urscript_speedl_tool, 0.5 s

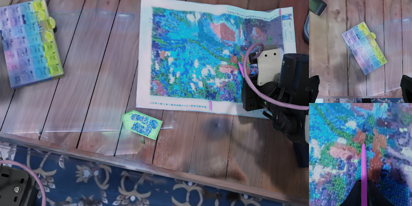R 276 687 304, -15 75 64, 98 1 21, 6. L -280 400 350, 11 89 44, 98 -2 -21, 90. Camera 717, 7 94 33, 100 -8 0

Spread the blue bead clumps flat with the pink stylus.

speedl(in_tool([-0.022, 0.013, 0.027, 0.02, 0.02, -0.01]), a=5) # right
rq_move(255) # right
speedl(in_tool([0.000, 0.000, 0.000, 0.00, 0.00, 0.00]), a=5) # left
rq_move(0) # left
